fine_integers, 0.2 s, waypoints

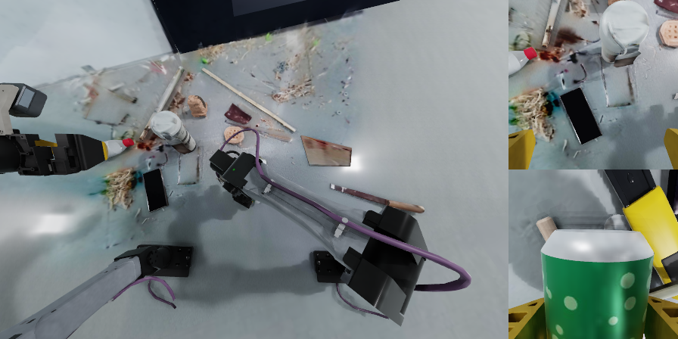R 231 11 47, -1 -2 -100, 89 -46 0, 61. L 272 350 317, 48 -1 -88, -2 -100 0, 93. Camera 160 -15 571, 28 3 -96, 3 -100 -2
23123,1130,4742,26743,16246,-379,6119,27206,35004,31671,30411,-370,7835,9300

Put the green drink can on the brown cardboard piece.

23560,426,11227,26751,16315,-249,5746,27201,35003,31675,30410,-368,7835,9300
